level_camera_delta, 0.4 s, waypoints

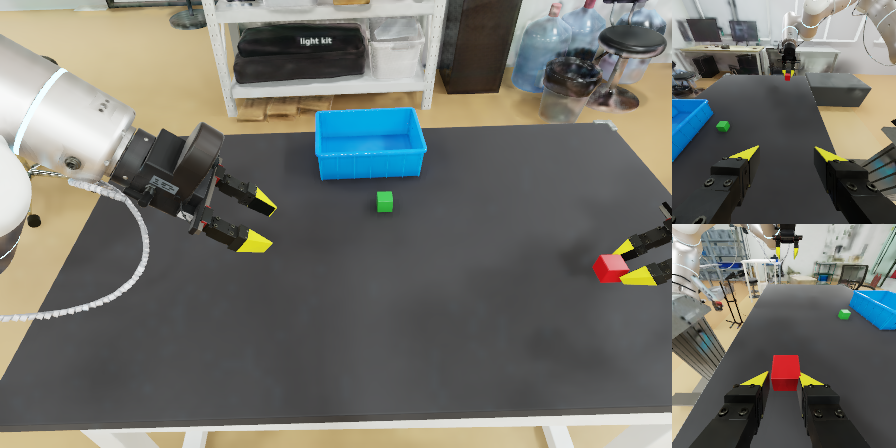R 407 500 400, -77 64 1, -1 -2 100, 29. L -109 399 399, 77 64 1, 1 0 -100, 60. Camera 602, -2 71 70, 100 3 0

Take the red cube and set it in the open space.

R507563498498500500471 L500500500500500500501
